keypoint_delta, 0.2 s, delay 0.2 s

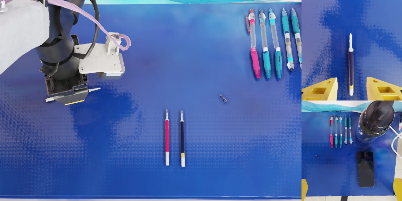R 277 402 259, 1 88 47, 100 -1 -1, 93. L -161 672 299, 0 100 -2, 23 -1 -97, 28. Camera 714, -3 93 37, 100 3 0

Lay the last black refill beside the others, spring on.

R500500500 L504510500501501497499501506
